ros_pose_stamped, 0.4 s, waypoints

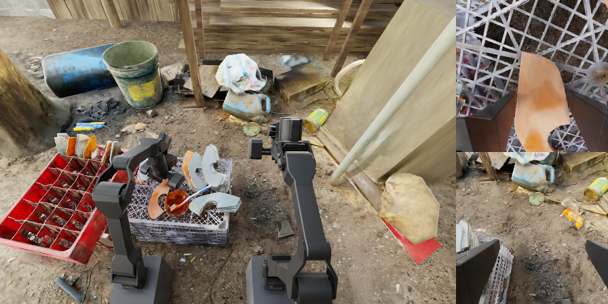R 357 -226 282, 77 2 -64, 0 -100 -2, 86. L 356 193 19, -3 0 -100, -45 -90 1, 47. Camera -127 -62 856, 62 -1 -78, 0 -100 2
right_pose: {position: {x: 0.3565, y: -0.2263, z: 0.2817}, orientation: {x: -0.906, y: 0.002, z: -0.423, w: 0.010}}
right_gripper: {position: 0.0860}
left_pose: {position: {x: 0.3560, y: 0.1932, z: 0.0191}, orientation: {x: 0.973, y: -0.229, z: -0.016, w: 0.002}}
left_gripper: {position: 0.0468}

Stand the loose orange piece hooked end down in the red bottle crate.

right_pose: {position: {x: 0.3566, y: -0.2263, z: 0.2819}, orientation: {x: -0.906, y: 0.003, z: -0.424, w: 0.009}}
left_pose: {position: {x: 0.3588, y: 0.1941, z: 0.0652}, orientation: {x: 0.973, y: -0.230, z: -0.009, w: -0.001}}
left_gripper: {position: 0.0022}
